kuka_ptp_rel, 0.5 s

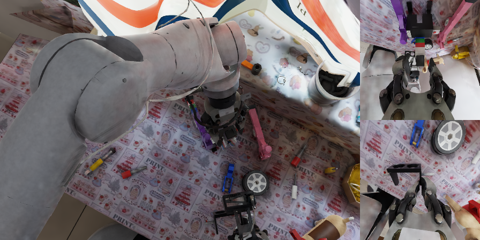R joints 21 -83 -69 -128 59 33 -28, 240 -98 50, 29 22 -93, 61 -79 0, 4. L joints -25 -94 73 -65 -135 38 -46, 409 35 147, -33 -38 -87, 74 -67 1, 44. Camera 202 52 1030, 20 11 -97, 46 -89 0

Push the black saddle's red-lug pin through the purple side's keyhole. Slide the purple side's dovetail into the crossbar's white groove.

R: GRIP(0.0)
L: PTP_REL {A1 0.79, A2 -0.40, A3 0.00, A4 0.49, A5 -0.27, A6 0.00, A7 0.37}
L: GRIP(0.0)
